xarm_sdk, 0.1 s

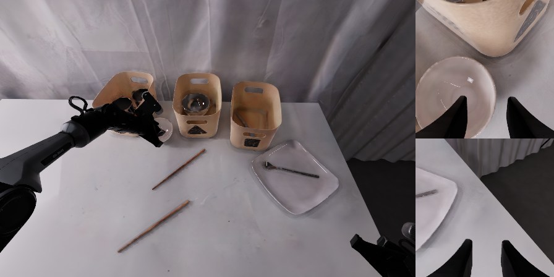R 155 -409 204, 62 -46 -63, -58 -81 2, 26. L 518 131 122, 51 -34 -79, -73 -65 -20, 33. Camera 86 -47 638, 61 1 -80, 2 -100 0
right.set_servo_cartesian([155.3, -408.6, 204.2, 177.9, -50.6, -33.9])
right.set_gripper_position(217)
left.set_servo_cartesian([518.0, 131.4, 121.6, -165.9, -35.5, -56.8])
left.set_gripper_position(277)

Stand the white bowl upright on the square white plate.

right.set_servo_cartesian([155.2, -408.6, 204.4, 177.8, -50.6, -33.9])
right.set_gripper_position(222)
left.set_servo_cartesian([518.0, 133.1, 116.3, -166.3, -35.1, -56.2])
left.set_gripper_position(285)
